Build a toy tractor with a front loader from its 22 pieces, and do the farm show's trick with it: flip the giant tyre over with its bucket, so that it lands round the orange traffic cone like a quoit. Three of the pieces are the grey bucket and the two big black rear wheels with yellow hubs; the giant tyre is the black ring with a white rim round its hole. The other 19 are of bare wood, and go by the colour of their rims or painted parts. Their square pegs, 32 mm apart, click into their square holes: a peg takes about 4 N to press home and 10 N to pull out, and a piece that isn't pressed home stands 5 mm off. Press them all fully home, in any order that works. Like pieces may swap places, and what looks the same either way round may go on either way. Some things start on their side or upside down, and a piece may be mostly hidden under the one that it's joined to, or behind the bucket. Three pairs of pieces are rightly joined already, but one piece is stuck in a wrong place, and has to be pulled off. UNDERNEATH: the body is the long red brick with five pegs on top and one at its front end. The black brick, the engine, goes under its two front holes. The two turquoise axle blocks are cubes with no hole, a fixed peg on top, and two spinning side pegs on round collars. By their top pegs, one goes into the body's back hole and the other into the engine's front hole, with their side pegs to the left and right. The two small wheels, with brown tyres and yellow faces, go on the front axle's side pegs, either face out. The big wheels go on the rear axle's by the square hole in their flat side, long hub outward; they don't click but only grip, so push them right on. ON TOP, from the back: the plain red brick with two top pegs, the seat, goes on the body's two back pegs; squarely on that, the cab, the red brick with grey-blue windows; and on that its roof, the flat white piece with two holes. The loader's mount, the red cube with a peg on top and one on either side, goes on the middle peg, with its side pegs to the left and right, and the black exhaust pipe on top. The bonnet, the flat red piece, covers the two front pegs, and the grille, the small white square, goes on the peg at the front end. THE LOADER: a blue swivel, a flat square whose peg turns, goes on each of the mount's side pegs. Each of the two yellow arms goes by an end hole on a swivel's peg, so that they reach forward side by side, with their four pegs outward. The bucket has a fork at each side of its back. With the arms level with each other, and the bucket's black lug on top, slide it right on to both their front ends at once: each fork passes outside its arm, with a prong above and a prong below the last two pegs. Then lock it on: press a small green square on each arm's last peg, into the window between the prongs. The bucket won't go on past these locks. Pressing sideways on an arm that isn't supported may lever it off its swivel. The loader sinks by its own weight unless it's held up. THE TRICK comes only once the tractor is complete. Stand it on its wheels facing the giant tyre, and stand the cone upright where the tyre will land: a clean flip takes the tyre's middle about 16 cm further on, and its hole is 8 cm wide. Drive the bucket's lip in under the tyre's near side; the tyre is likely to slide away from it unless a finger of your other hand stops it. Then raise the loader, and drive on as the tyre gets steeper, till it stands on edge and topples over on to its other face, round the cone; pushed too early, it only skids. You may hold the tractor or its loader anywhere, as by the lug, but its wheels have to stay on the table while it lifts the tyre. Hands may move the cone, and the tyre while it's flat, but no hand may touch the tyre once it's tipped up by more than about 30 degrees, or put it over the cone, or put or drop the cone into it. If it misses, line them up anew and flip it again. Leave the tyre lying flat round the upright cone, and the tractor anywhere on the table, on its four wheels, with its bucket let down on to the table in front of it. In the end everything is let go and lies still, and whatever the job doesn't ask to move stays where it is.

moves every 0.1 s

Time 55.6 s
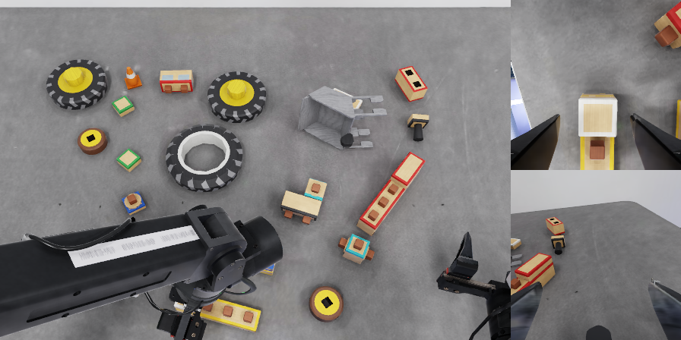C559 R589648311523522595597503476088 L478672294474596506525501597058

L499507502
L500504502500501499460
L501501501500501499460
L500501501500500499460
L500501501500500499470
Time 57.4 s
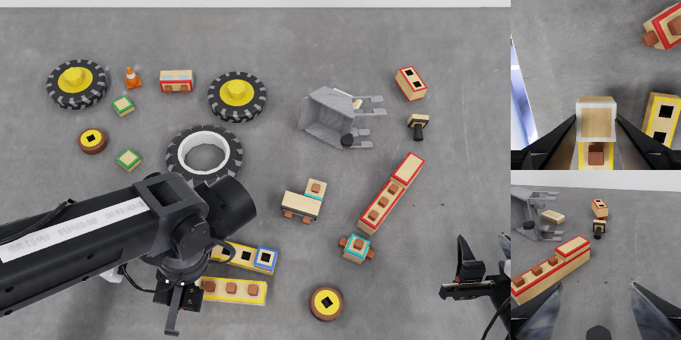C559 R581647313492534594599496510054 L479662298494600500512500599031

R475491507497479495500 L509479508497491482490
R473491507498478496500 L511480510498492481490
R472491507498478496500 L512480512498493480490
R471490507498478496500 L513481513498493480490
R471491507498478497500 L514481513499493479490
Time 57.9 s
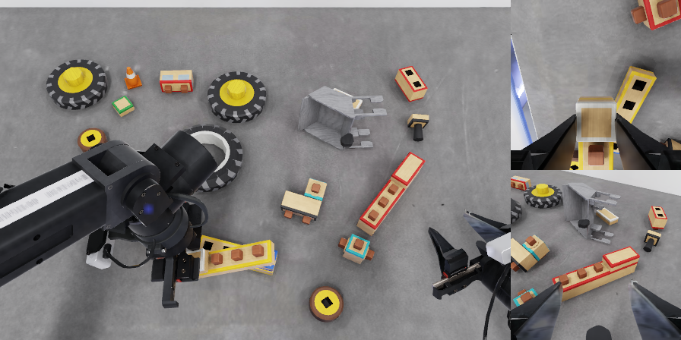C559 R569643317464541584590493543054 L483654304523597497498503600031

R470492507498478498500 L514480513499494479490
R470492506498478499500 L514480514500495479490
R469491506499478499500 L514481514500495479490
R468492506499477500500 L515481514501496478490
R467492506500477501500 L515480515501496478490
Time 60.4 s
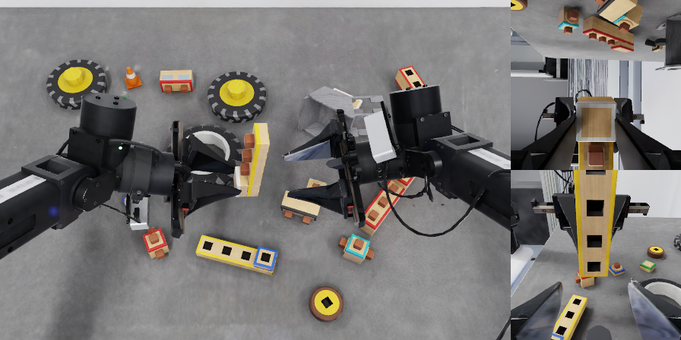C559 R513633328402521493493500600054 L499635325593536508491501600031

R492501499499497503500
R496502499498498502500
R499501498
R499501498
R499502498
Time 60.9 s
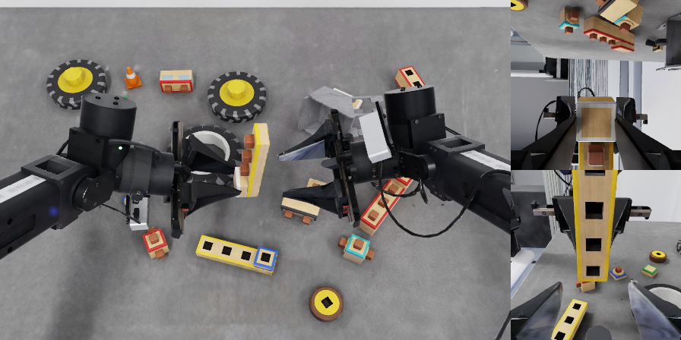C559 R511633328402518492491499600054 L499635325593536508491501600031

R499501498
hold
hold
hold
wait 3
R493501499
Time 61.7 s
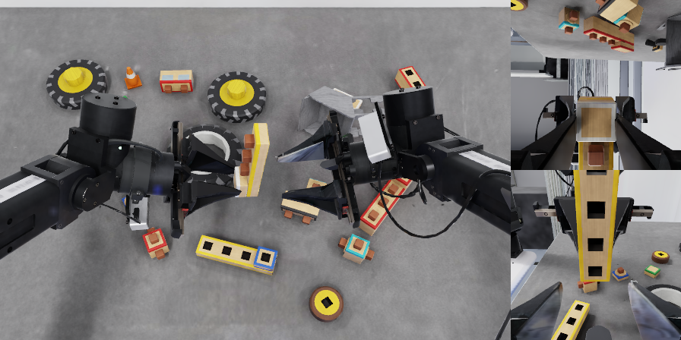C559 R510634327402518491490501600054 L498635325593536508491501600031

R487501499
R485501500501500501500
R488501502
R490501503
R492500503
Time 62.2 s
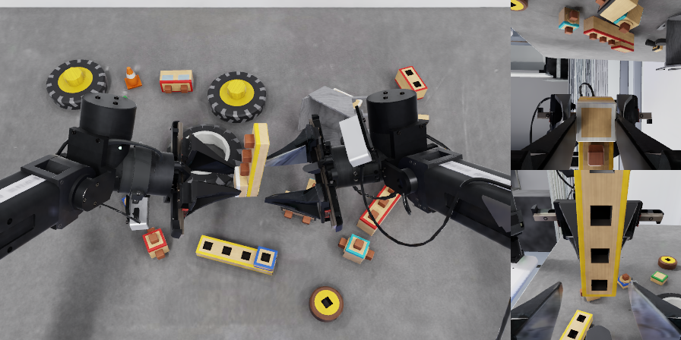C559 R505634326402516489489501599054 L498635325593536508491501600031

R493501503
R493502502
R492502502
R494501502
R497500503501502500460
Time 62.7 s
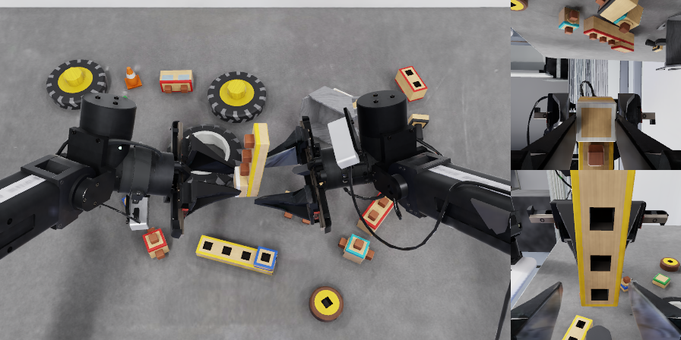C559 R501635326402517489489501599047 L498635325593536508491501600031

R500500503501502500460
R500500503501502499461
R500500502501501499470
R500500502500501499470
R500500502501501500470
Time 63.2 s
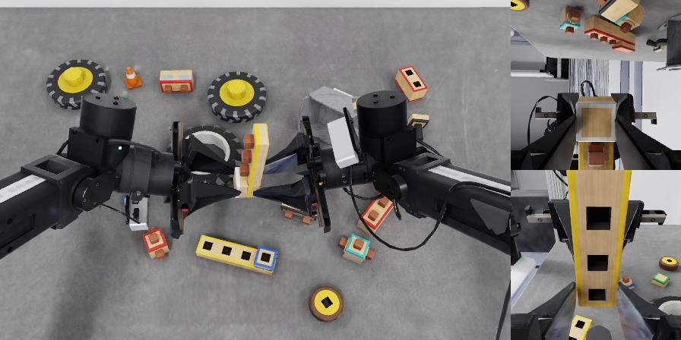C559 R501635326402517490490501599031 L498635325593536507492501600031

R500500502
R500500502
hold
hold
hold
hold
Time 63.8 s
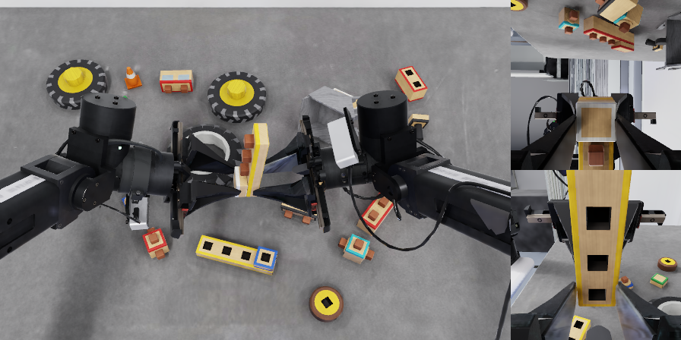C559 R501635326402517490490501599031 L498635325593536508492501600031

L497500499
L493499499
L490499498
L488500498
R503502501 L488500499499496500490
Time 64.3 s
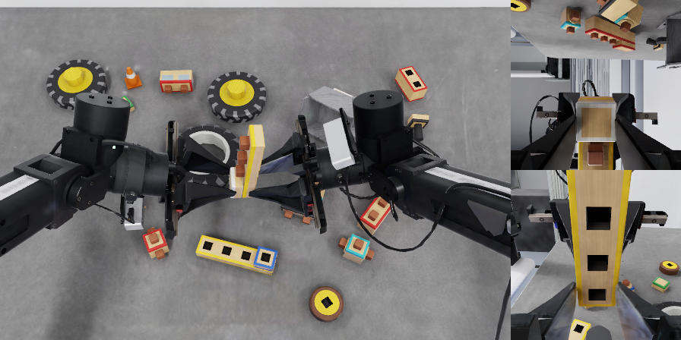C559 R499634325402516488488499599031 L497634324593535507492500600031

R504502502 L487501499499492500490
R505503505498502499490 L487501502499500500490
R505503505 L490501504498510500490
R497498495 L496503497497508504490
R496497495501497501490 L496504493497499507490
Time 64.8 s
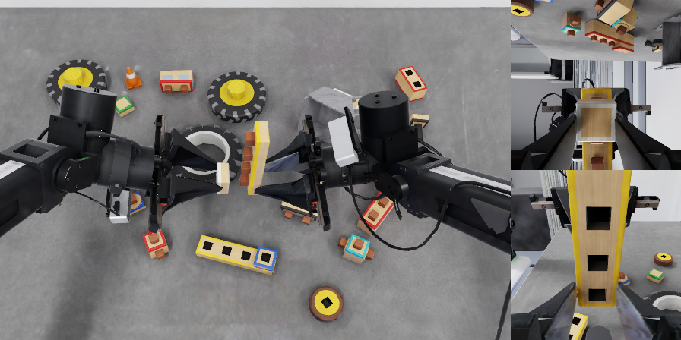C559 R502636327402518492492502600031 L492633326593536505495500600031

R498497496 L497503495499496499490
R499498498 L497504498500498489490
L498503499499500493490
L499497500500501502490
L500499498499501504490
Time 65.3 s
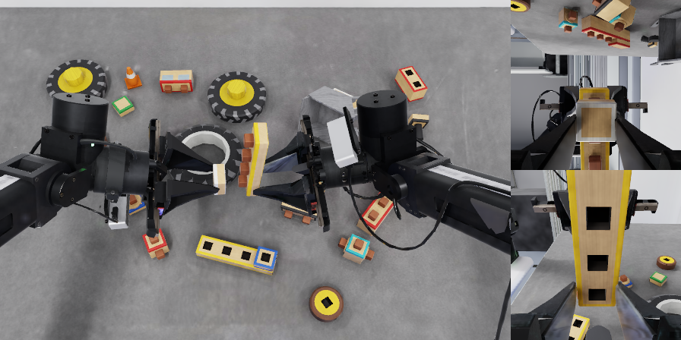C559 R501635327402517490490501600031 L491633325594534508491500600031

L500504497498500503490
L500504497
L500503498
L500503498
L500503498
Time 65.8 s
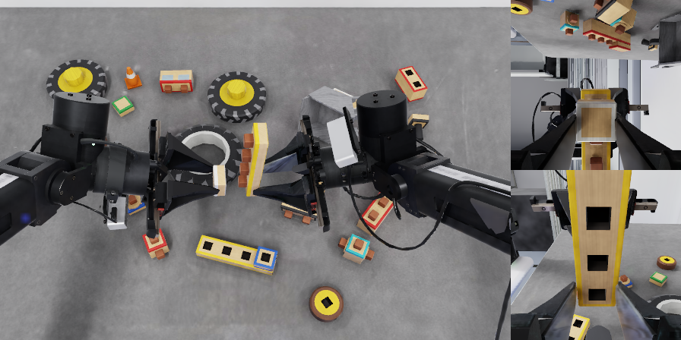C559 R501635327402517490490501600031 L491633325593535508491500600031

L500503499
L500502499
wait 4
R506501501505505496490
R511503502511509493490
R518506505514512489490
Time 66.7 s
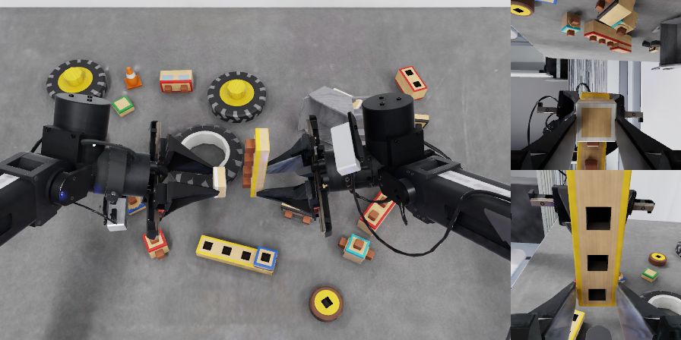C559 R503635326403523498496493600031 L491634324593536508491501600031

R524510508514512487490
R529512508513511486490
R531512507513510485490
R532512507513509484490
R533513507512508483490
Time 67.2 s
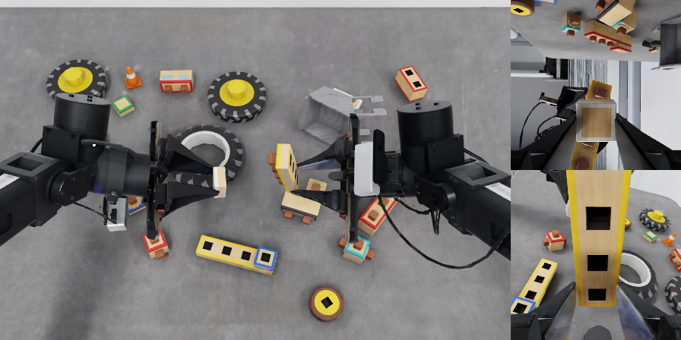C559 R517639329411542520507471595031 L491634324593536508491501600031

R535514506511506481490
R536514506511505481490
R536513506510504480490
R536512506510503480490
R536512505508501479490
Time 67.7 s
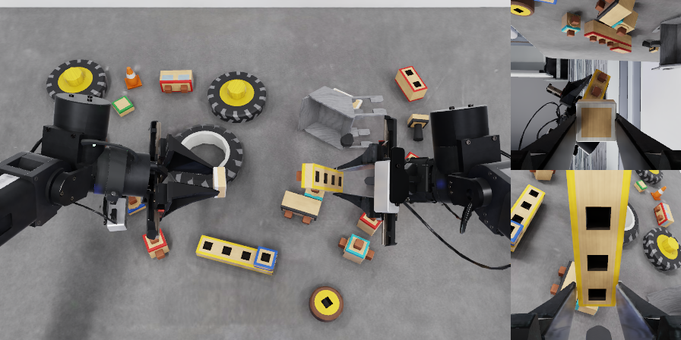C559 R533644332429562534502454589031 L491634324593536508491501600031

R537512506507500479490
R537513505506499479490
R536513504505498478490
R536513504504497478490
R536514504503497478490
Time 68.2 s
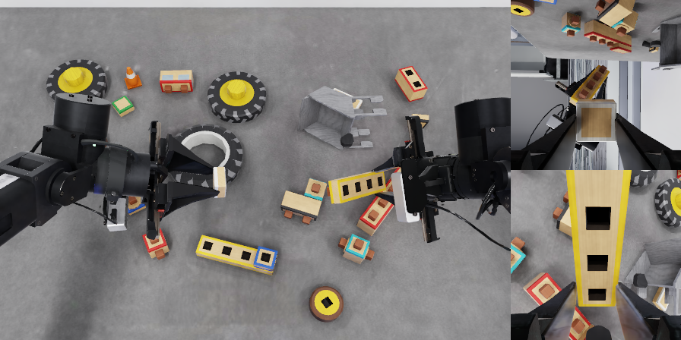C559 R550649335452579538483449584031 L491634324593536508491501600031

R536515504501496478490
R535514504501495478490
R535514503500494479490
R534515503498493479490
R533515503497493479490
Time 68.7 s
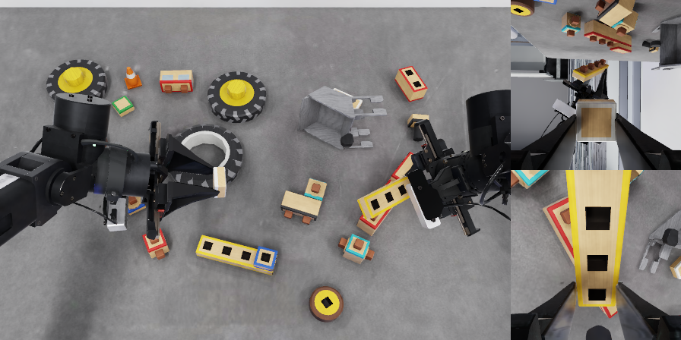C559 R564655337475590536461456581031 L491634324593536508491501600031

R532515502496492479490
R531515501495492480490
R530516501494492480490
R527517500493491480490
R524517500493491482490
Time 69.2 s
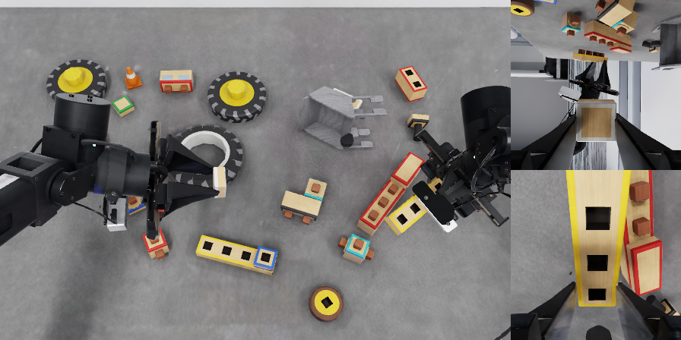C559 R577662339499596528440477577031 L491634324593536508491501600031

R517511499494494488490
R512510499495495490490
R510512498494495490490
R510513497494495490490
R508510498495496492490
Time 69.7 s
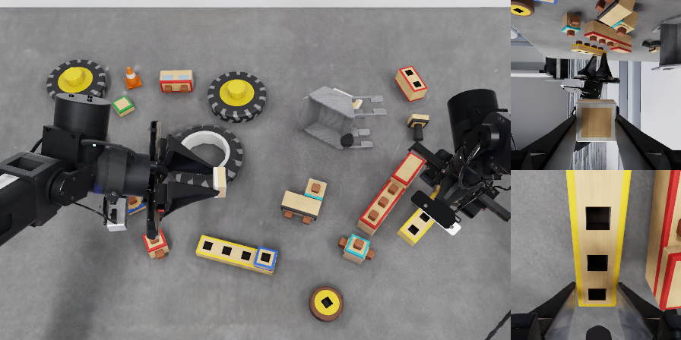C559 R583668339514597520429495571031 L491634324593536508491501600031

R506508498497498495490
R503508498498499497490
R502509498
R502510497498500498490
R503509497
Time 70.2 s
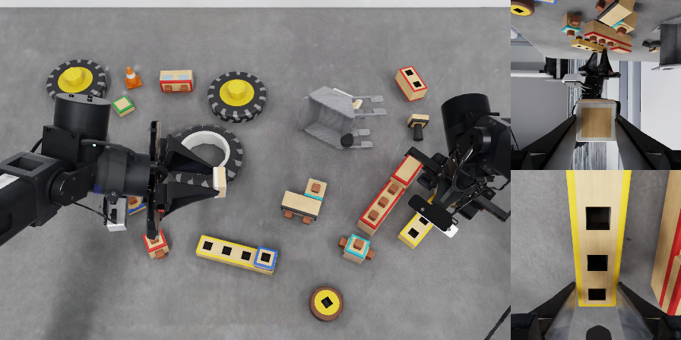C559 R584671339516597519428498569031 L491634324593536508491501600031

R503506497
R503504497
R503503496
R503503496
R503502496
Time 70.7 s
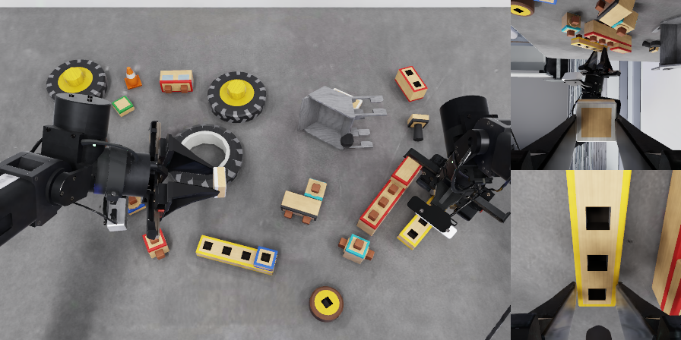C559 R584672339516597519428498569031 L491634324593536508491501600031

R503502496
R502502497
R501501498
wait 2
R501502500
R501504501
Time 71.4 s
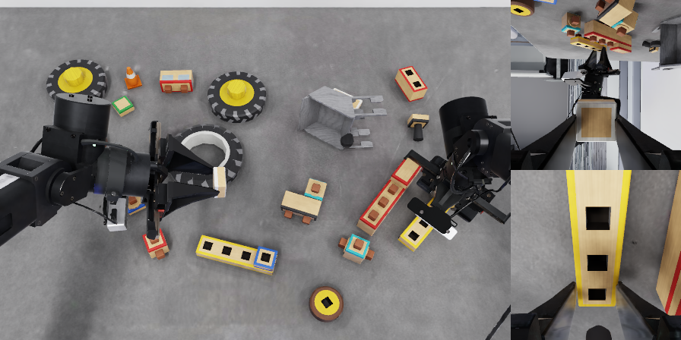C559 R584672339517597518428500569031 L491634324593536508491501600031

R501505501
R500505501
R500503501
hold
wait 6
R500500501501500499522
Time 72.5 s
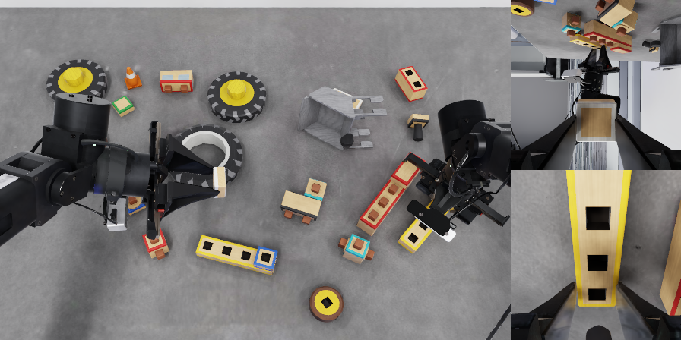C559 R584674338518597518428500569033 L491634324593536508491501600031

R500500501501500499522
R500500501500501500517
hold
hold
hold
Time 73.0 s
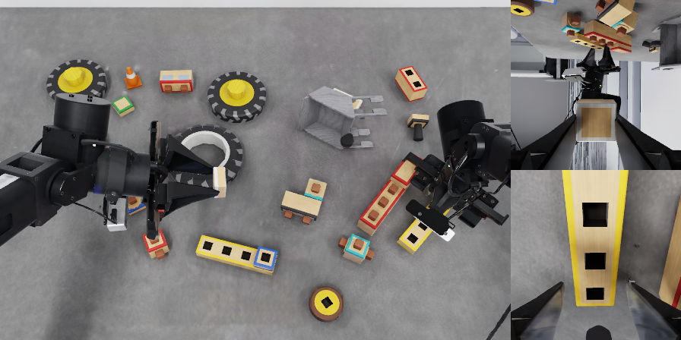C559 R584674339518597519428500569051 L491634324593536508491501600031

hold
hold
hold
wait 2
R499493499
R497486497
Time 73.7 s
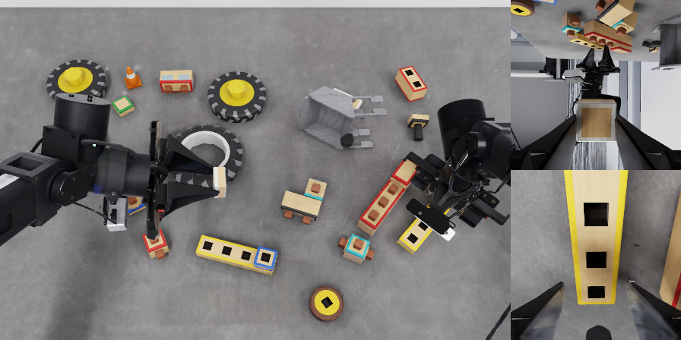C559 R584674339518597518428500570051 L491634324593536508491501600031

R489475498498498502507
R482469500495497504507
R471471505492496507500
R464476508489495509500
R467490506489495508500
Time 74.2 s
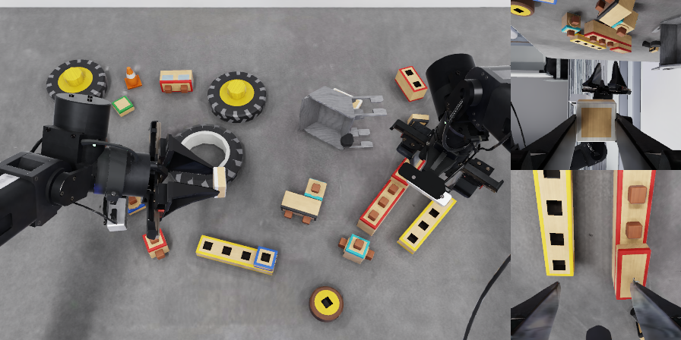C559 R573659344509599512424499566057 L491634324593536508491501600031

R476500502491497506500
R483504501493498505500
R485503502494498504500
R487502502495498504500
R492505500496499503500
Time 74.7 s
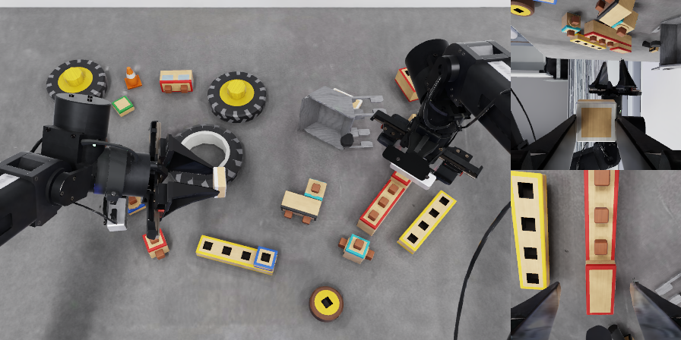C559 R566659346502600503422500563057 L491634324593536508491501600031

R496508499
R497509499
R497510500
R497510500
R497507500
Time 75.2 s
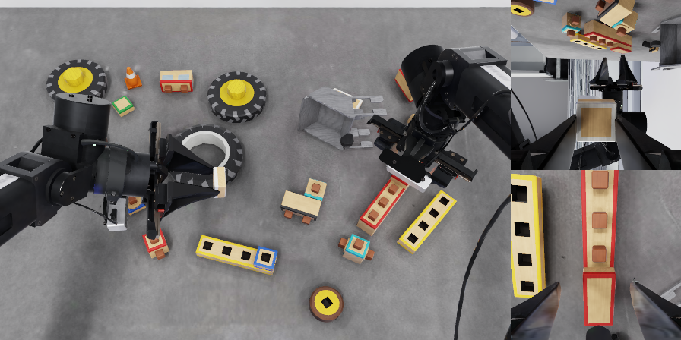C559 R566662346502600502422500563057 L491634324593536508491501600031

R497504499
R497503499
R498502499
R498502499
R498502499
R498502499
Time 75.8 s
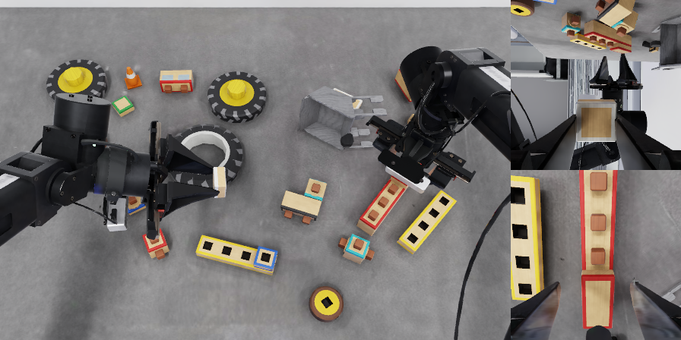C559 R565663346501600502422500563057 L491634324593536508491501600031

hold
hold
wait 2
R500507500499500500500
R500515500
R500520501
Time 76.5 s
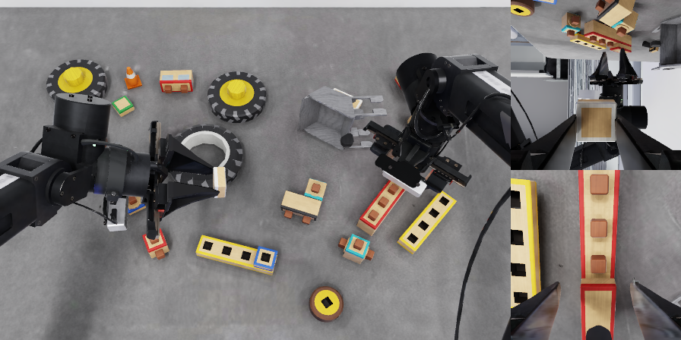C559 R565667345501600500422501563057 L491634324593536508491501600031

R500518502
R500515502
R500512501
R500508501
R500506502
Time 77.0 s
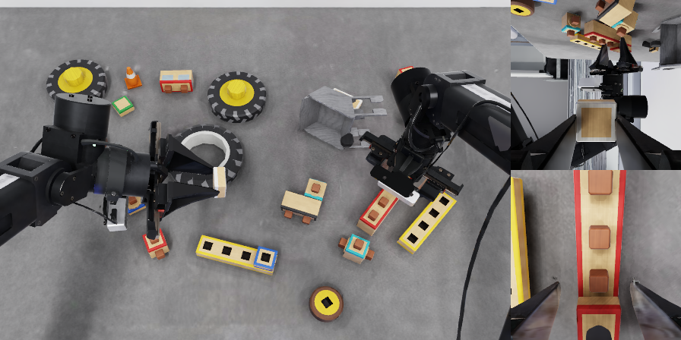C559 R565673345501600500422501563057 L491634324593536508491501600031

R500507501
R500508500
R500508500
R500507501
R500504501500500500460
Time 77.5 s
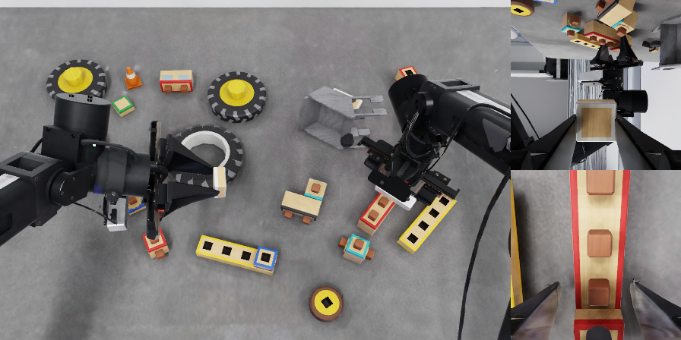C559 R565677345501600500422501563051 L491634324593536508491501600031

R500501501500500500460
R500500500500500500460
R500500500500500500470
R500500501500500500470
R501500500500500500470
R500500500
R500500500
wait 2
R500494500
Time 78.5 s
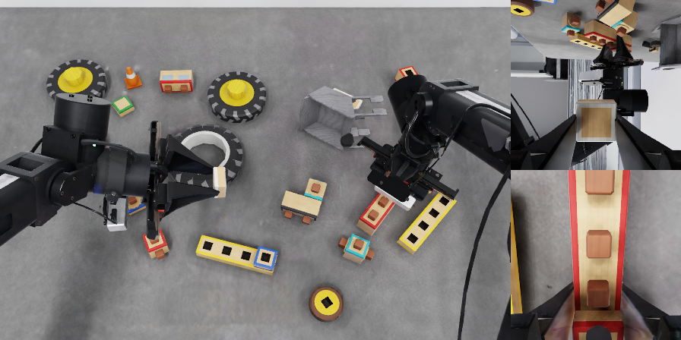C559 R565677345501600500422501563031 L491634324593536508491501600031

R500487500
R497477498500497500490
R494468495500494500490
R484464488500488500490
R477465482500483500490
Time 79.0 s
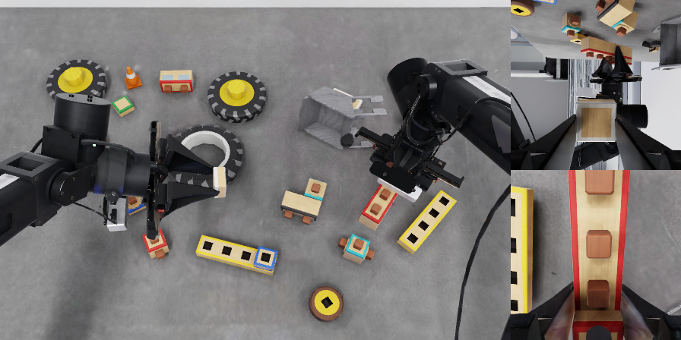C559 R561666343501600500417501555031 L491634324593536508491501600031

R480480482500485500490
R488493487500491500490
R493500490500494500490
R494500494501495500490
R495498497501496500490
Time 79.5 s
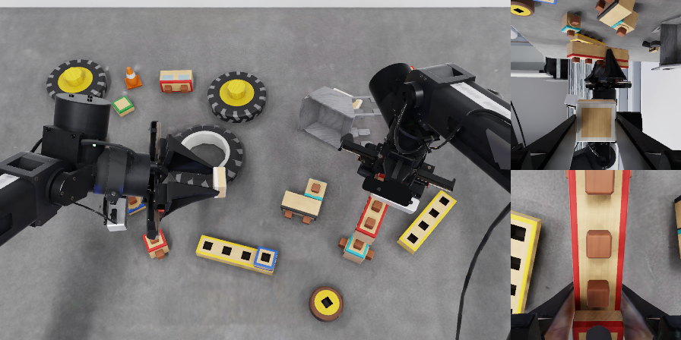C559 R555664338501600499410501544031 L491634324593536508491501600031

R497500498
R498502497
R498503496
R498502497
hold
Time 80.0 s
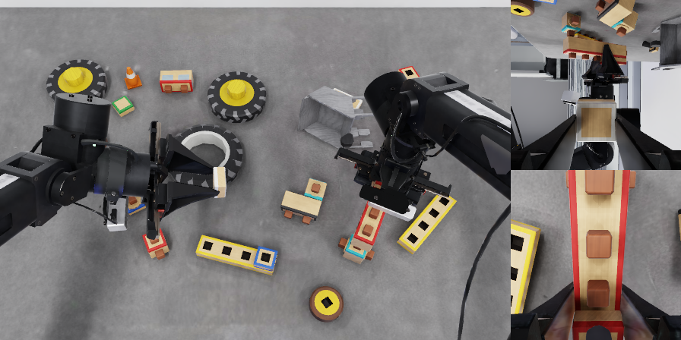C559 R554666336501600499410501543031 L491634324593536508491501600031

R499498500
R499497500
R499496500
R500496501
R500497501
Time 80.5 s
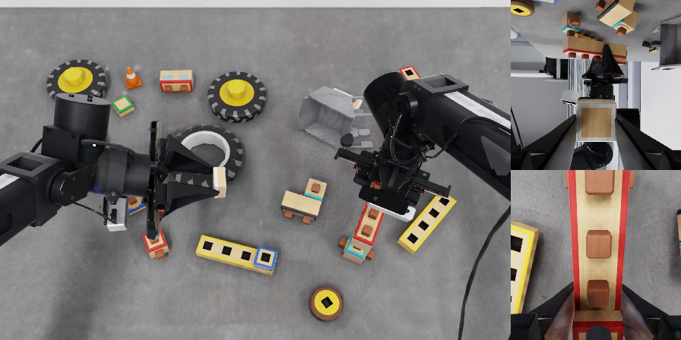C559 R554666336501600499409501543031 L491634324593536508491501600031

R500498500
R500498500
hold
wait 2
R498500498
R497500496
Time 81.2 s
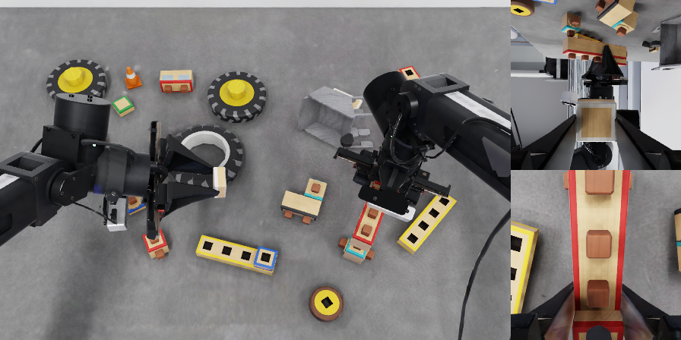C559 R554665336500600500409500543031 L491634324593536508491501600031

R498501497
R500503499
R500504500
R500505501
R500505501
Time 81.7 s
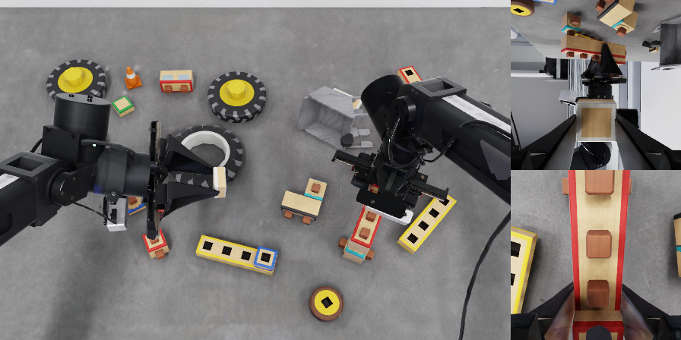C559 R553666335500600500409500542031 L491634324593536508491501600031

R500506500
R500505500
R501503500
R501502500
R501503500
R501503500
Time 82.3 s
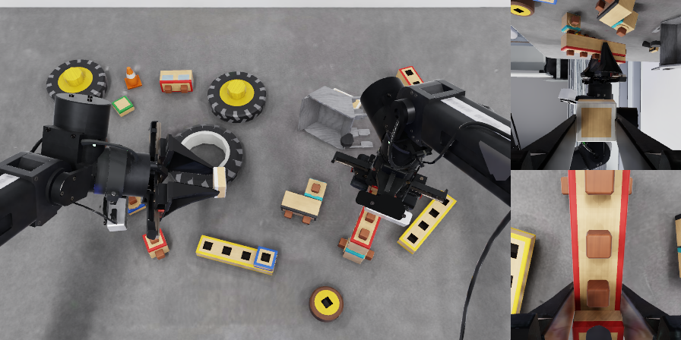C559 R553667335500600501409500542031 L491634324593536508491501600031

R500502500
hold
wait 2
R501504502501500499490
R502508503502500499490
R503509504502500499490
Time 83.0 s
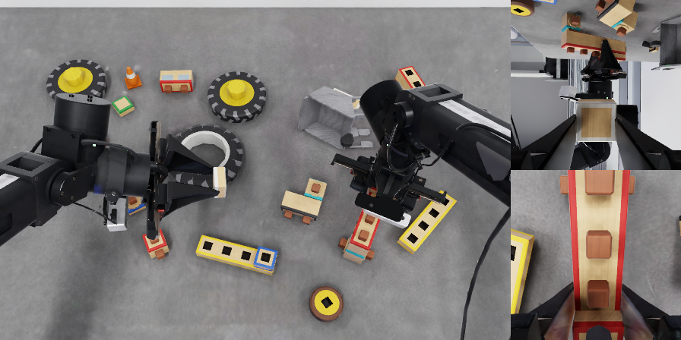C559 R553669335501600501410500543031 L491634324593536508491501600031

R503509504502500498490
R503508504502500498490
R503506503
R502505503
R501501501
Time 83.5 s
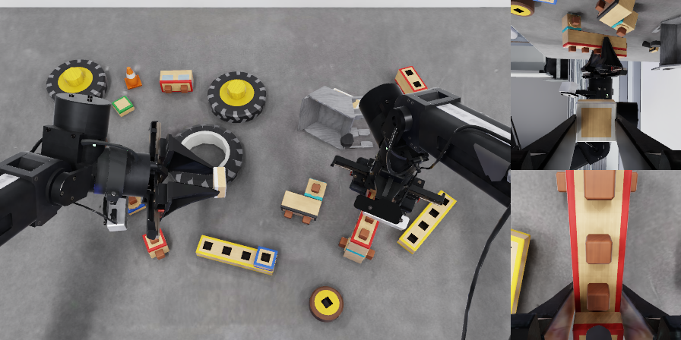C559 R553670336501600502410500543032 L491634324593536508491501600031

R500499498500500500490
R499498497499500501490
R498496497
R499497497
R498497498
R498497499
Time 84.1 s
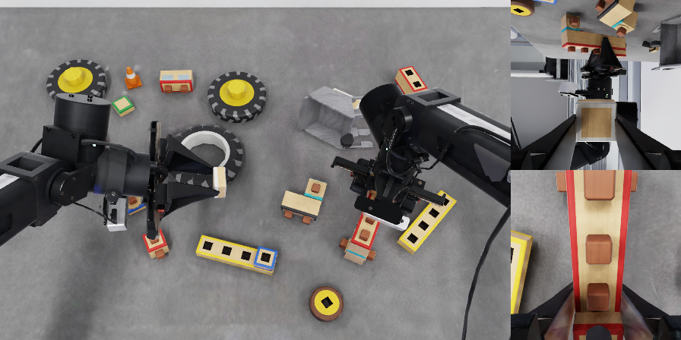C559 R554670335501600501410501543031 L491634324593536508491501600031

R498497499
R498497500
R498497500
R498498500
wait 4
R502503502502500499490
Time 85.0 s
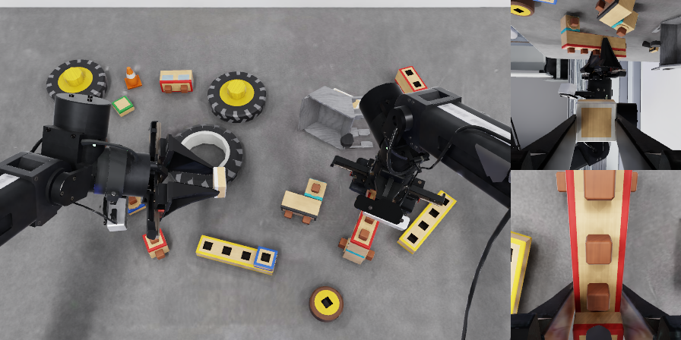C559 R553670335500600502410500543031 L491634324593536508491501600031

R504507504503500497490
R505509505504500496490
R505510506505500495490
R505509505503501495490
R505508504502501496490
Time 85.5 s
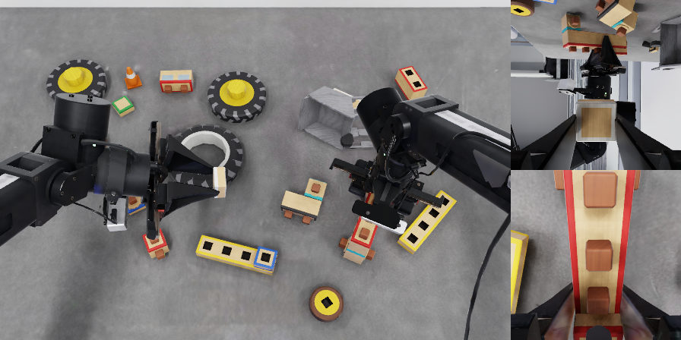C559 R553671336503600505410500543032 L491634324593536508491501600031

R505507503501500497490
R503503501500500499490
R501499499
R499497497499500501490
R499496497
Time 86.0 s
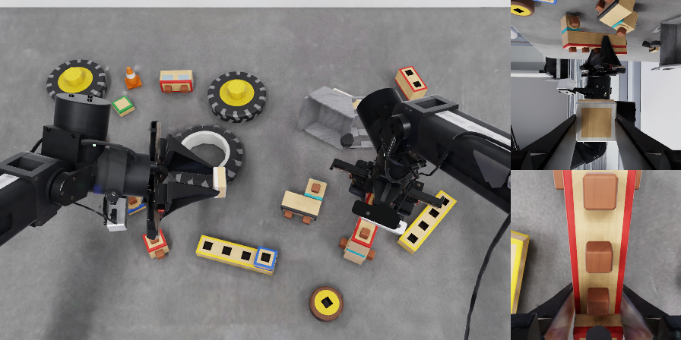C559 R553671335503600505410500543031 L491634324593536508491501600031

R499497498
hold
hold
hold
R500500500499500500522
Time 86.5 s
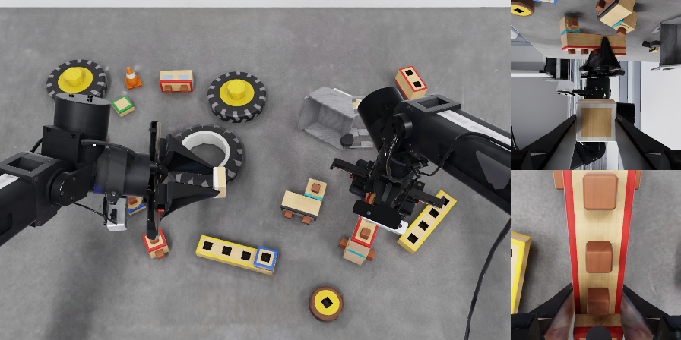C559 R553670335502600505410500543031 L491634324593536508491501600031

R500500500499500500522
R500501500500500500517
R501502499
hold
hold
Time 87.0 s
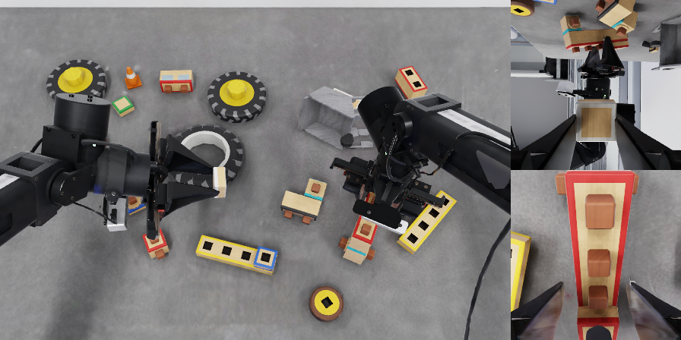C559 R553670335502600505410500543051 L491634324593536508491501600031

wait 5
R500494500
R500487499
R500483498
R500481498
R500475497499500500507
